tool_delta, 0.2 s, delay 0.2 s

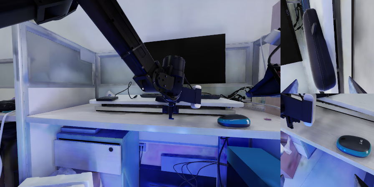R 279 15 286, -30 44 84, 95 4 32, 81. L 127 44 533, 23 24 94, -10 97 -22, 59. Camera 126, 0 4 100, 100 1 0

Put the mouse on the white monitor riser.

R509518516517491481499 L473495451502502499501
